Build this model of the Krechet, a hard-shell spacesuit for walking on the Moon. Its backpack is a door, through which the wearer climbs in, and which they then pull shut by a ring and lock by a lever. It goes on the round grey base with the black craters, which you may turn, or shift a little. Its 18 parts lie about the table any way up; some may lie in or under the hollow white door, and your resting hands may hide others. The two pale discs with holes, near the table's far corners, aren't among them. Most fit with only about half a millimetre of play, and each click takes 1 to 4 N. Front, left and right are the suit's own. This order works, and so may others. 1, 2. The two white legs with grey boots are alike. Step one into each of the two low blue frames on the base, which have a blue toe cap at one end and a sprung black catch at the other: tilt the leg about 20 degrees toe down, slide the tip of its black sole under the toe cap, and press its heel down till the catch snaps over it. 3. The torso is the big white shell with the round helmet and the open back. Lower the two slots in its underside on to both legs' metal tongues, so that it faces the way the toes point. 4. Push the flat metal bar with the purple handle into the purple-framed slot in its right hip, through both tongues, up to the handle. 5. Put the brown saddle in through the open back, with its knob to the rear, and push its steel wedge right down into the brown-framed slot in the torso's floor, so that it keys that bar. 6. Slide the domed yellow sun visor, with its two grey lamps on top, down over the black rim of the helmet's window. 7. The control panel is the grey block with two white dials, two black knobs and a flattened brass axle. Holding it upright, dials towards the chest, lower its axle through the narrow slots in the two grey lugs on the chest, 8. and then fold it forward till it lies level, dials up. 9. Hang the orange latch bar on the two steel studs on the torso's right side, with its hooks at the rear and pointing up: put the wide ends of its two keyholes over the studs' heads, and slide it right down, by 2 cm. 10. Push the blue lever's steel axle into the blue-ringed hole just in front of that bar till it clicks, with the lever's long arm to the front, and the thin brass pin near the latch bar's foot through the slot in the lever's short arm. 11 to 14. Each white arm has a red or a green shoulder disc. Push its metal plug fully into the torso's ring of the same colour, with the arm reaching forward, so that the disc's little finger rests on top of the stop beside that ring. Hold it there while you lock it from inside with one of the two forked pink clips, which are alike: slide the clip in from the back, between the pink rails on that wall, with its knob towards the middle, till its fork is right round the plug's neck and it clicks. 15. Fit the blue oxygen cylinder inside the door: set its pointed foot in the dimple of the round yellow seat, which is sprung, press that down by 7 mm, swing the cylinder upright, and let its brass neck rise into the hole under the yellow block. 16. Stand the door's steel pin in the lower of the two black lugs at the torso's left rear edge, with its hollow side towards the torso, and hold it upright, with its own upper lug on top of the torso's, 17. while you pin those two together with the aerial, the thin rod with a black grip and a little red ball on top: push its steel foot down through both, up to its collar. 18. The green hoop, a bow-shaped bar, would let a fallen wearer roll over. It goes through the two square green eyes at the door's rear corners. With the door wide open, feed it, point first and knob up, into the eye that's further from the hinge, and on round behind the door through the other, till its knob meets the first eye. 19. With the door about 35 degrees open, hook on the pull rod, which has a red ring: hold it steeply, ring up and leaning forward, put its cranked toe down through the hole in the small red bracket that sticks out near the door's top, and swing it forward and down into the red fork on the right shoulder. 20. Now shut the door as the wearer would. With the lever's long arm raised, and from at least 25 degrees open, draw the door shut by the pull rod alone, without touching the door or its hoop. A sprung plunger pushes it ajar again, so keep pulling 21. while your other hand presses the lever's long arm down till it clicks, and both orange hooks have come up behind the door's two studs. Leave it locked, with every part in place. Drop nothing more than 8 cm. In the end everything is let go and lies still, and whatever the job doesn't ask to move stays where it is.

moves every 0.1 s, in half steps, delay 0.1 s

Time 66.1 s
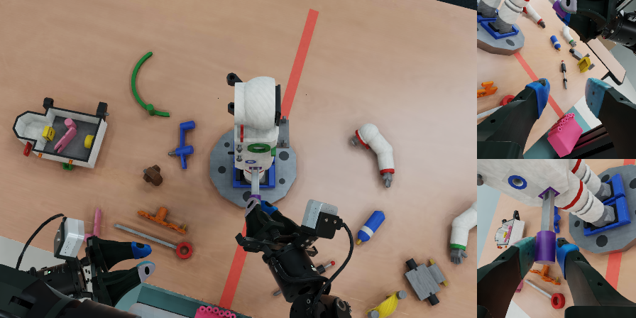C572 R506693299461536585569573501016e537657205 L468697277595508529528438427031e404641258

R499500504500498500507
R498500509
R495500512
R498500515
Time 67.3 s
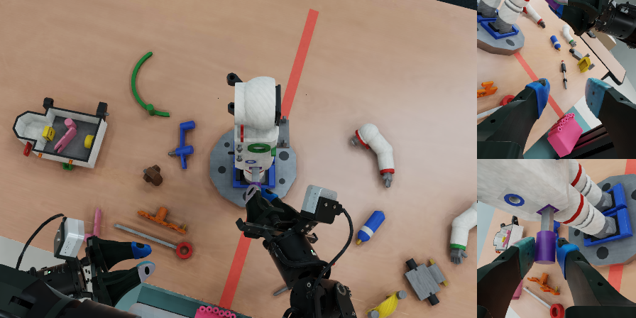C572 R506693304461536585569572501016e536659210 L468697277595508529528438427031e404641258

R498500513
R498500515
R499500511
R497500511
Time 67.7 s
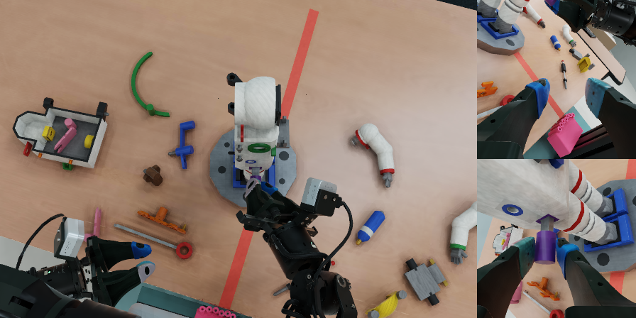C572 R506693306461536585569572501016e536660212 L468697277595508529528438427031e404641258

R498500513
R497500511
R499498511
R497500511
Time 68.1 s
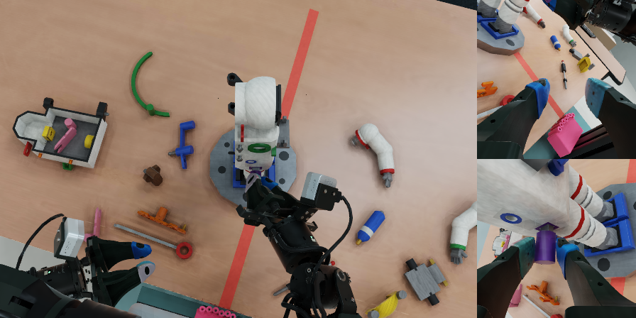C572 R506693308461536585569572501016e536661214 L468697277595508529528438427031e404641258

R499498511
R501496510502500501500
R503494510502502499500
R505494509502502499500
